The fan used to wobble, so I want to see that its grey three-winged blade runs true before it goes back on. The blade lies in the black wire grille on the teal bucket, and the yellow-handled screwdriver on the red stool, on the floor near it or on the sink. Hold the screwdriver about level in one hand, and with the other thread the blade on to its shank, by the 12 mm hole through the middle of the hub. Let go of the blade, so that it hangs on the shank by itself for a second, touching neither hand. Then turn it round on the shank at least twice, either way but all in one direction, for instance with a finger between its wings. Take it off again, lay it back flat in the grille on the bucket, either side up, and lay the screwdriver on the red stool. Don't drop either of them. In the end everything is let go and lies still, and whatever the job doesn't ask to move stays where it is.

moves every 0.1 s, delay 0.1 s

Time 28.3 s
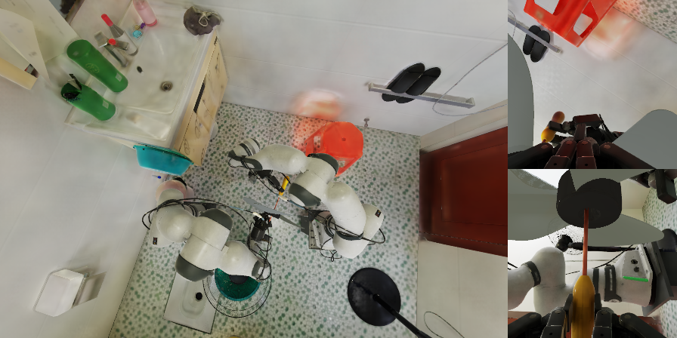C577 R536729269566499424500600498025e554655273 L511747250540500592423554533000e455637222

L469449516
L488440507
L500438501
L520443493
L531451488
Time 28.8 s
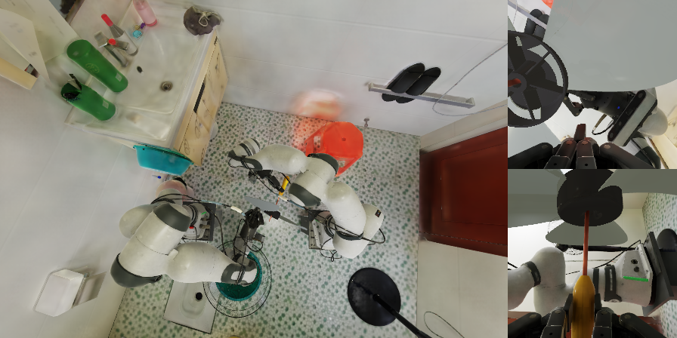C577 R536729269566499424500600498025e554655273 L507717252541501591423554534000e433618226

L545468482
L553479479
L557500476
L556514476
L548534478
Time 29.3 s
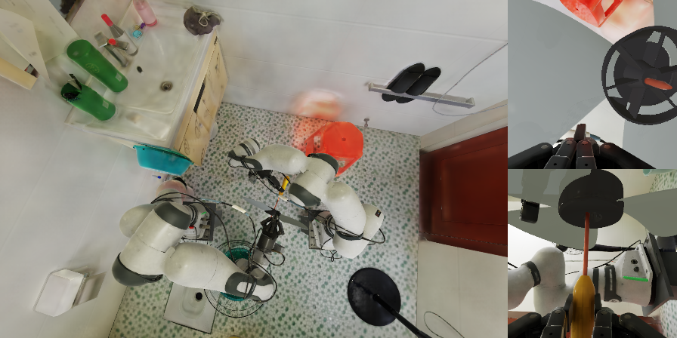C577 R536729269566499424500600498025e554655273 L532710241540502591423554533000e438623226

L540543480
L523553487
L512558493
L492557503
L479553508
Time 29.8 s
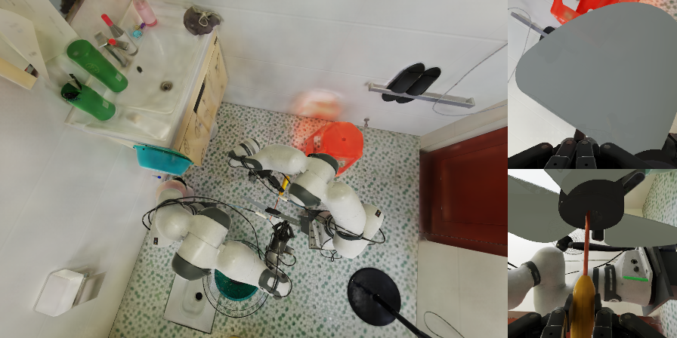C577 R536729269566499425500600498025e554655273 L542739236540502592422554533000e460641223

L462540515
L453530519
L447509523
L445495526
L450473525
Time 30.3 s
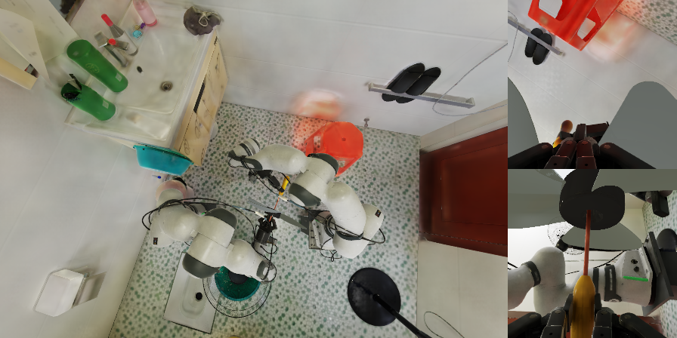C577 R536729269566499425500600498025e554655273 L517751247540500592423554533000e460641223

L454462521
L470448514
L480442510
L501439502
L513440496
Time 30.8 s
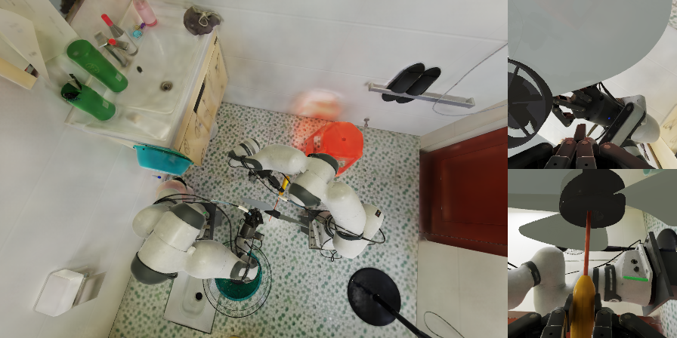C577 R536729269566499425500600498025e554655273 L504724254540501591423554534000e439622226

L532451487
L541461483
L553481479
L557493477
L556516476
